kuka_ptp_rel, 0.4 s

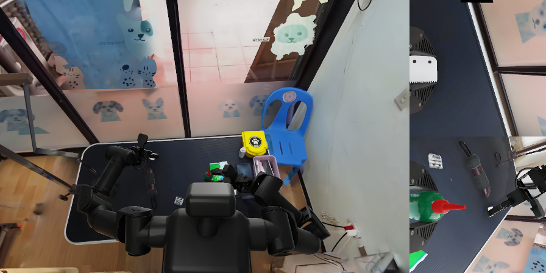R joints 1 -44 18 -151 -38 62 15, 330 -9 171, 34 73 -59, 90 -43 -1, 45. L joints -32 56 -31 -92 68 64 8, 532 343 28, 44 -12 -89, -26 -96 0, 43. Camera -145 6 1310, 54 1 -84, 1 -100 0

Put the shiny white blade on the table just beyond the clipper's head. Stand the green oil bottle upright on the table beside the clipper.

R: PTP_REL {A1 -12.82, A2 7.91, A3 11.48, A4 7.21, A5 2.63, A6 3.77, A7 0.38}
R: GRIP(0.0)
L: PTP_REL {A1 0.53, A2 -0.40, A3 -0.60, A4 0.74, A5 -0.92, A6 -1.34, A7 -0.51}
L: GRIP(63.6)
